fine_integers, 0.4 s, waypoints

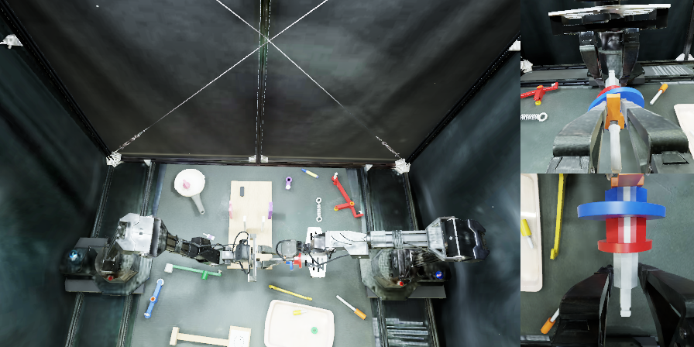R 14 -170 124, -2 16 -99, 100 0 -2, 22. L 13 -83 141, 1 -100 4, -100 -1 -1, 13. Camera -218 11 1249, 43 -1 -90, 2 -100 2
1404,-17020,12391,-21252,-21297,-1579,2193,1324,-8251,14102,11787,-11801,12448,1292

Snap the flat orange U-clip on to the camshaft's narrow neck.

1349,-16930,12479,-21251,-21303,-1581,0,1327,-8451,14102,11876,-11663,12315,0
